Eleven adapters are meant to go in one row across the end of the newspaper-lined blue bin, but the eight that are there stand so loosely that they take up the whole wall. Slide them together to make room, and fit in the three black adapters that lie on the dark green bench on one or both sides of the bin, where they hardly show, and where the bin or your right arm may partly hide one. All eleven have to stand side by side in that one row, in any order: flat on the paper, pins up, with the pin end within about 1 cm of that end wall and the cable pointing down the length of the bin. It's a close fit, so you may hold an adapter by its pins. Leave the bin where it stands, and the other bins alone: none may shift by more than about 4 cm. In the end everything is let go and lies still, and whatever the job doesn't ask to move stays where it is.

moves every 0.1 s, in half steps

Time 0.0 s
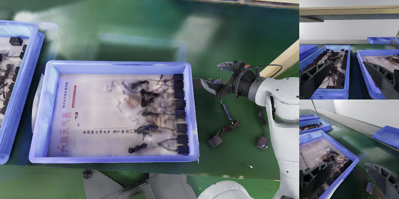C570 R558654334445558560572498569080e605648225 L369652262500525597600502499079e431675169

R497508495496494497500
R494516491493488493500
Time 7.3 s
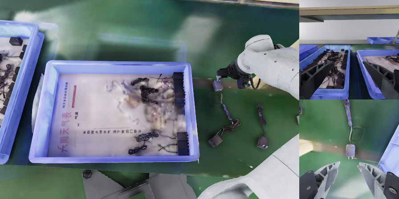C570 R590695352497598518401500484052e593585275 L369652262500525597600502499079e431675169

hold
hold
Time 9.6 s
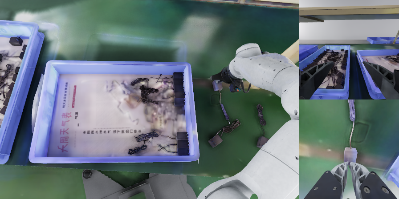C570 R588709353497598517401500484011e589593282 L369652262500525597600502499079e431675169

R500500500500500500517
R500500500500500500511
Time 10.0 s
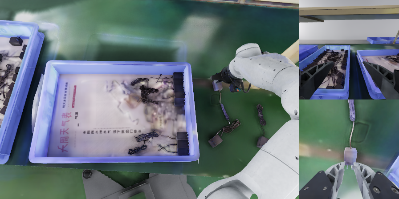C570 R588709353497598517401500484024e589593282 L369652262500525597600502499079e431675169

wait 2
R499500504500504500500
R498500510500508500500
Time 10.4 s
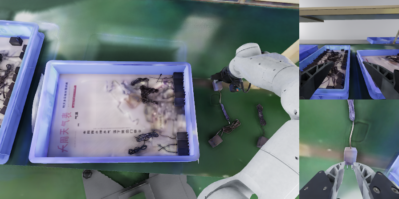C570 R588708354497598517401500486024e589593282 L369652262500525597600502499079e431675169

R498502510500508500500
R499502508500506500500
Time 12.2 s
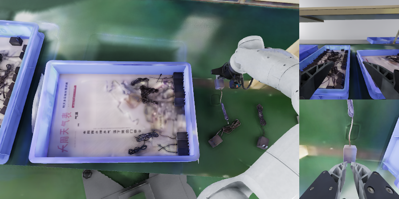C570 R586698352500599516400500498015e590586278 L369652262500525597600502499079e431675169

R468434476498524502490
R466438474498526502490e486444479
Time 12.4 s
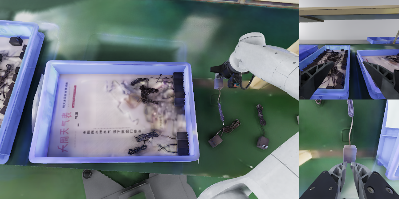C570 R583692350500599515400499508015e591582276 L369652262500525597600502499079e431675169

R465446471498526502504e479442482
R467450468498528500500
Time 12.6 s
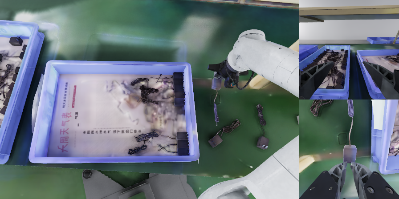C570 R580688348501599514401499516015e589577274 L369652262500525597600502499079e431675169

R460460460498528500490
R455464457498530500490
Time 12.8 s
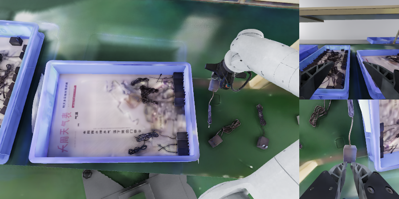C570 R576684344502599513404499526015e587572272 L369652262500525597600502499079e431675169

R447472448498532500504
R441476443498534500500
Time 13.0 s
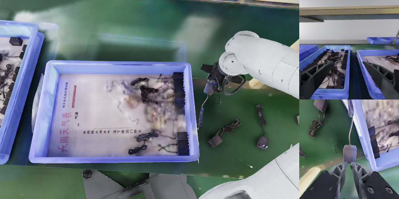C570 R569681337504599512409499542015e584567270 L369652262500525597600502499079e431675169

R435482433496538499490
R431484433496542499490
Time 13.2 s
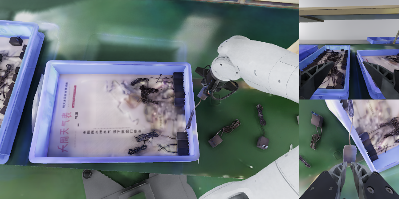C570 R563679331506599509417500556015e581563268 L369652262500525597600502499079e431675169

R434488437498544502504e490482486
R441492443498548502500e499492492
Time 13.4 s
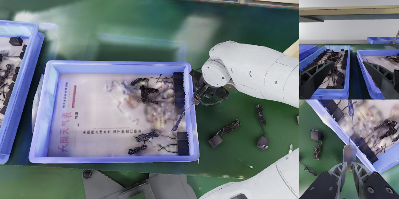C570 R557678324507599508428500570015e580561267 L369652262500525597600502499079e431675169

R449502454497554504500
R458508464497558504490
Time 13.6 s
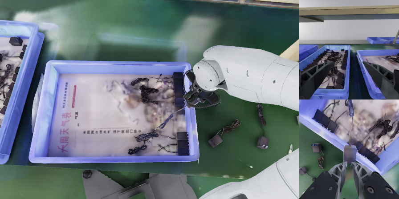C570 R552678320507600505445500583015e580561268 L369652262500525597600502499079e431675169

R469512470497562504490
R469514470497562504504
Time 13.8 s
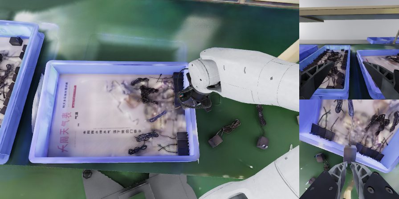C570 R549679317507600503466500594015e580562269 L369652262500525597600502499079e431675169

R472514475499556504500
R474514477499550504490e527530509
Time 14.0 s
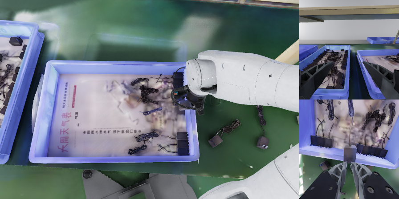C570 R547681315507600502486499599015e581564270 L369652262500525597600502499079e431675169

R482510485499532504490e525528507
R486506489499518504504
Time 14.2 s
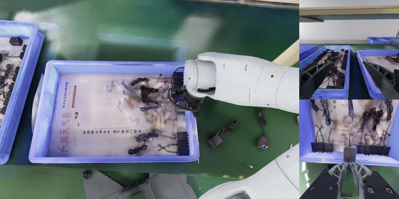C570 R545682314506600501496500600015e583567270 L369652262500525597600502499079e431675169

R493502495500508502500
R494502497
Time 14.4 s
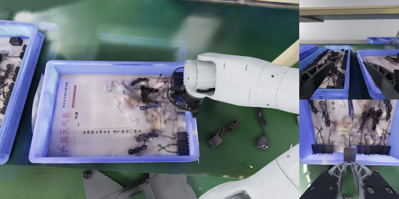C570 R545682313506600500498500600015e584567270 L369652262500525597600502499079e431675169

R498502500500500502490
hold
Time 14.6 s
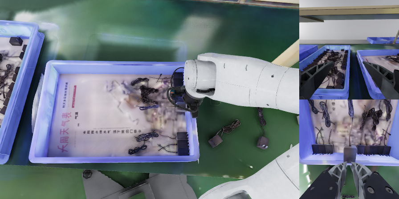C570 R545682313505600500498500600015e584567270 L369652262500525597600502499079e431675169

R498500500500500500504
hold
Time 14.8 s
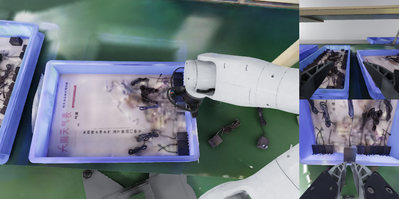C570 R545682313505600500498500600015e584567270 L369652262500525597600502499079e431675169

R500500500500500500490
hold
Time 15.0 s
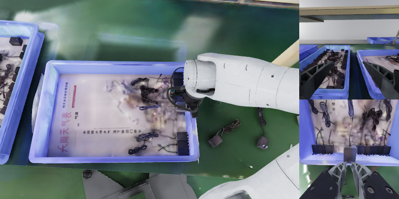C570 R545682313505600500498500600015e584567271 L369652262500525597600502499079e431675169

R500500500500500500504
R499510504498500498500
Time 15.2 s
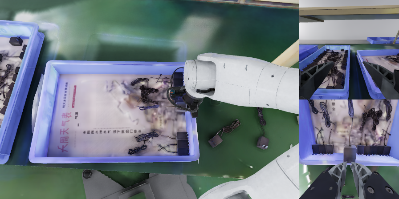C570 R545682313506600500498500600015e583567271 L369652262500525597600502499079e431675169

R501520508499498494490
R503546517501496486490
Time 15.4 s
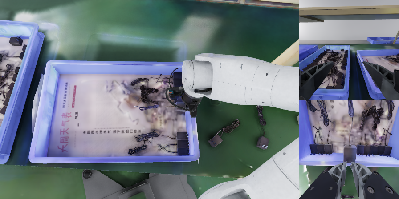C570 R545685315509600501497500600015e581569274 L369652262500525597600502499079e431675169

R502568523501494482504
R505576515499496486500
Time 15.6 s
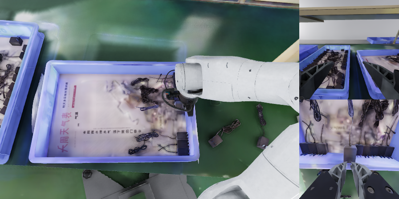C570 R545692318514599502495499600015e577571280 L369652262500525597600502499079e431675169

R509572506498498489490
R512562500
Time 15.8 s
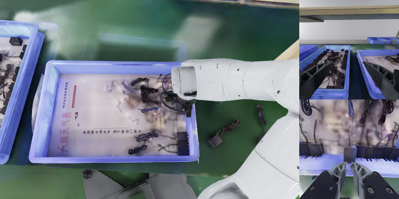C570 R546697318517599502495499600015e574574283 L369652262500525597600502499079e431675169

R511554498498498498504
R509540497
